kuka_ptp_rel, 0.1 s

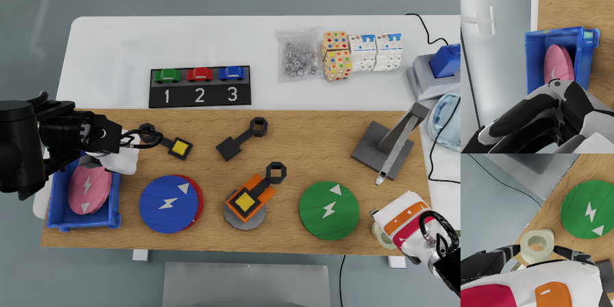R joints 66 -66 -15 128 -107 9 -36, 294 -232 166, -4 -13 -99, 77 63 -11, 43, tips -25 113 190, -27 174 197, -32 130 140, -50 131 138, -69 135 136. L joints -99 29 48 -77 123 -9 -26, 382 340 163, -10 74 -67, 9 -67 -74, 28, tips 25 123 190, 26 171 195, 33 132 139, 50 134 137, 68 137 135. Camera 174 23 875, 34 7 -94, 9 -100 -4

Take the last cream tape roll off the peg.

R: PTP_REL {A1 -5.59, A2 -0.87, A3 2.31, A4 -4.08, A5 2.79, A6 -7.30, A7 3.68}
R: GRIP(0.0)
L: GRIP(33.7)
